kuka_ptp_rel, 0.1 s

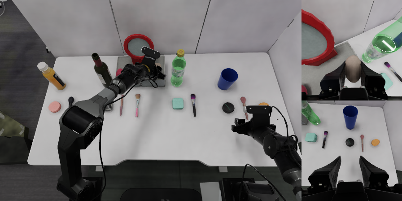R joints -4 59 -27 4 28 -8, 251 -318 141, 61 1 -79, 2 -100 -1, 52. L joints -28 120 -94 1 23 -1, 505 29 134, 59 -35 -72, -50 -87 1, 34. Camera 0 9 854, 43 5 -90, 2 -100 -5

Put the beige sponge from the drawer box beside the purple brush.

R: GRIP(53.3)
L: PTP_REL {A1 -1.45, A2 -1.69, A3 2.84, A4 0.09, A5 0.33, A6 -0.24}
L: GRIP(29.3)
